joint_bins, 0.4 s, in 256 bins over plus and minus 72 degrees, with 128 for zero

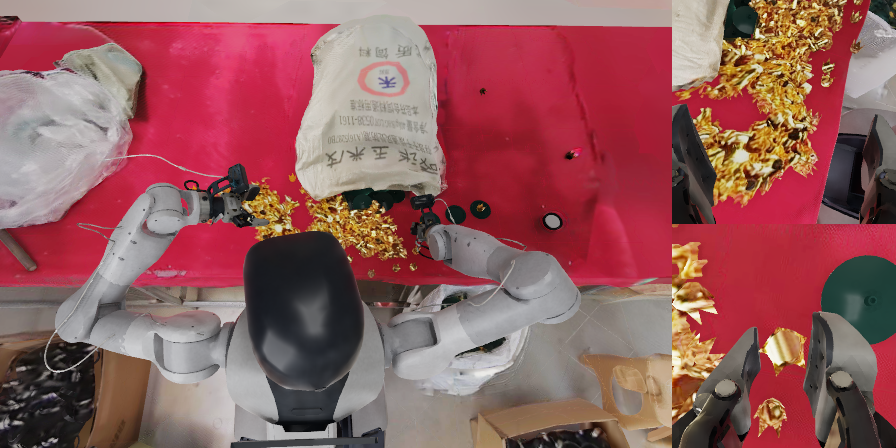R joints -112 48 72 -125 36 8 -2, 408 -354 74, 59 11 -80, 18 -98 0, 27. L joints 61 -22 -76 -124 -14 -26 -57, 355 129 321, 24 -85 -48, -94 -32 11, 94. Camera -46 -49 1168, 38 -2 -92, -1 -100 2

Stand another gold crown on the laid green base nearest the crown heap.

113 122 132 153 123 115 132 0 128 128 128 128 128 128 128 191
